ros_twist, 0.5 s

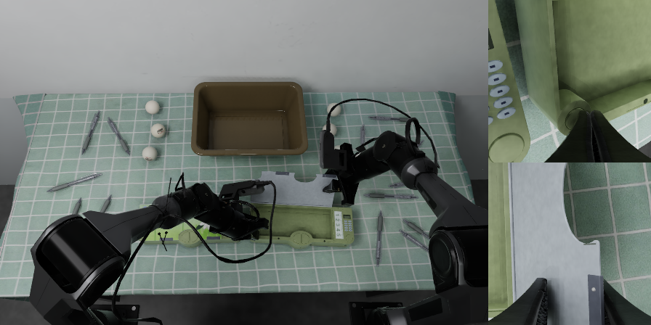R 310 -206 97, 5 34 -94, 99 -11 2, 26. L 199 -25 58, -7 -54 -84, -8 -84 54, 0. Camera 4 12 871, 42 -2 -91, -2 -100 1

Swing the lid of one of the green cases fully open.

right_twist: {linear: {x: 0.021, y: -0.011, z: -0.013}, angular: {x: 0.01, y: 0.03, z: 0.01}}
right_gripper: {position: 0.042}
left_twist: {linear: {x: -0.002, y: 0.001, z: 0.016}, angular: {x: 0.02, y: 0.01, z: 0.00}}
left_gripper: {position: 0.000}
